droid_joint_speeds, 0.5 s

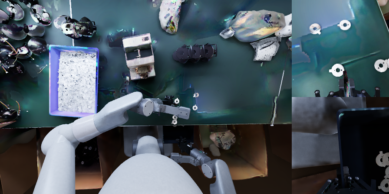R joints -74 9 10 -117 -60 -24 43, -28 -184 -58, 10 43 -90, 99 0 11, 3. L joints -28 21 70 -103 -1 43 -44, 224 -130 57, -10 -63 -77, -99 16 0, 8. Camera 329 2 734, -9 1 -100, -2 -100 -1

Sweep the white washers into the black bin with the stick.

[0.01, 0.13, 0.18, 0.09, 0.19, -0.12, 0.02, 1.00, -0.01, -0.66, -0.09, 0.71, 0.03, 0.08, 0.29, 1.00]
